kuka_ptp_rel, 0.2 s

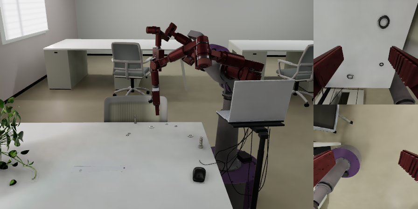R joints 81 24 -10 -117 118 104 56, 289 -415 283, 2 3 -100, -5 -100 -3, 92. L joints 124 -86 -146 -78 -118 66 -42, 484 103 135, -6 3 -100, -35 -94 -1, 64. Camera 1087 1738 816, -32 -88 -34, -94 34 0

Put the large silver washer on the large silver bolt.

L: PTP_REL {A1 3.24, A2 -5.12, A3 -1.52, A4 7.29, A5 0.30, A6 2.08, A7 2.41}
L: GRIP(63.6)
